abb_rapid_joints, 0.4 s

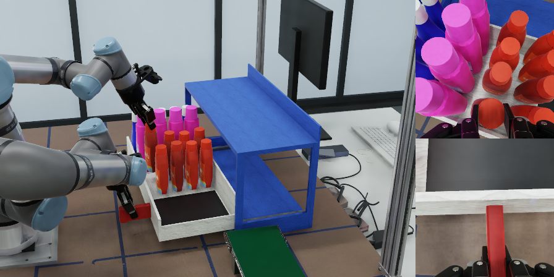R joints 150 -44 69 -127 -107 55, 358 355 66, 31 1 -95, 6 -100 0, 18. L joints -44 -74 -125 -48 80 19, 442 568 258, 39 17 -91, 41 -91 0, 31. Camera 269 -1102 1005, 19 88 -43, 98 -21 0
T_ROB_R: MoveAbsJ [150.1,-43.7,69.5,-126.9,-106.6,54.7], vmax, fine, tool0;
T_ROB_R: g_MoveTo 17.5;
T_ROB_L: MoveAbsJ [-44.3,-73.8,-124.7,-47.6,79.9,19.5], vmax, fine, tool0;
T_ROB_L: g_MoveTo 31.4;

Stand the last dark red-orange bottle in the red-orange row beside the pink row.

T_ROB_R: MoveAbsJ [150.1,-44.0,69.6,-127.0,-106.6,54.7], vmax, fine, tool0;
T_ROB_R: g_MoveTo 0.1;
T_ROB_L: MoveAbsJ [-44.8,-75.1,-125.1,-45.7,80.1,19.2], vmax, fine, tool0;
T_ROB_L: g_MoveTo 0.1;
